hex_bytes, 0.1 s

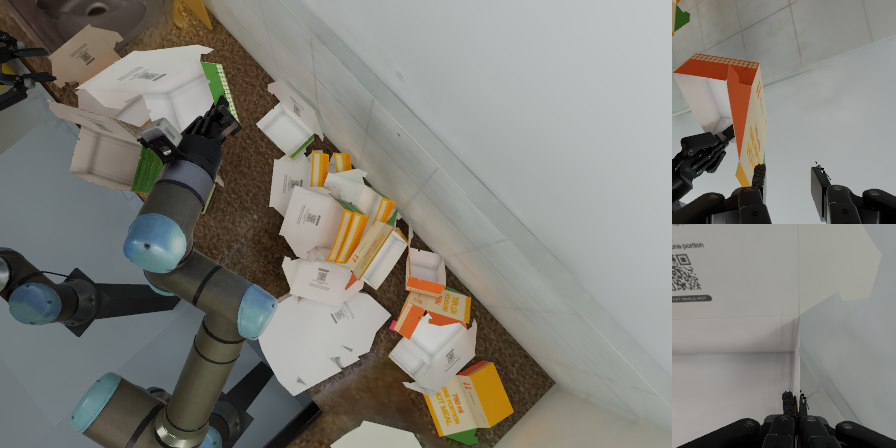R -201 741 318, 15 47 87, 86 -49 11, 2. L -487 687 366, 97 17 19, -16 -18 97, 36. Camera 1495, 0 99 14, 100 0 0

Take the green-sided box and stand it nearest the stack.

82B8058167F57F082DFFF7DD7F28147F57F2811960
